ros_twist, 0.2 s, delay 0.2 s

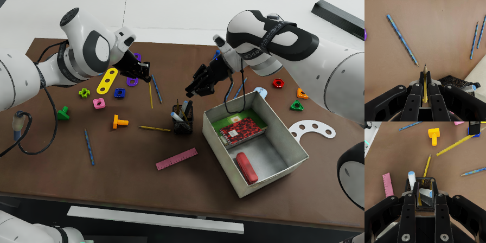R 503 -6 185, -25 72 -65, 97 18 -18, 24. L 578 161 151, 17 -44 -88, -12 -90 43, 6. Camera -8 -38 847, 51 6 -86, 9 -100 -2

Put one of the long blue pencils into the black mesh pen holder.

right_twist: {linear: {x: 0.077, y: -0.084, z: -0.025}, angular: {x: -0.26, y: 0.27, z: -0.57}}
right_gripper: {position: 0.023}
left_twist: {linear: {x: -0.042, y: -0.056, z: 0.065}, angular: {x: -0.18, y: -0.57, z: -0.38}}
left_gripper: {position: 0.000}
